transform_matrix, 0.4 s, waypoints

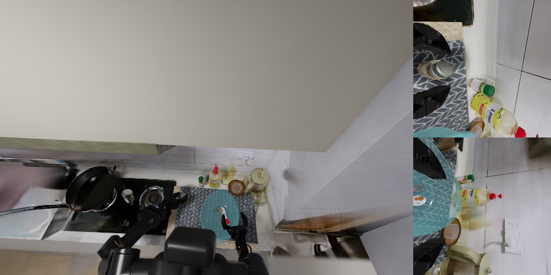R 374 -220 199, 95 16 -27, 16 -99 -2, 105. L 518 124 93, 70 -43 -57, -32 -90 29, 64. Camera -42 -32 1411, 65 0 -76, 4 -100 3
right matrix: 0.268 0.159 0.950 0.374 0.027 -0.987 0.157 -0.220 0.963 -0.016 -0.269 0.199; gripper: 0.105
left matrix: 0.638 -0.318 0.701 0.518 0.021 -0.903 -0.429 0.124 0.769 0.289 -0.570 0.093; gripper: 0.064

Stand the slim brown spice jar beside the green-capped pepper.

left matrix: 0.641 -0.324 0.696 0.520 0.019 -0.900 -0.436 0.122 0.768 0.292 -0.570 0.092; gripper: 0.000
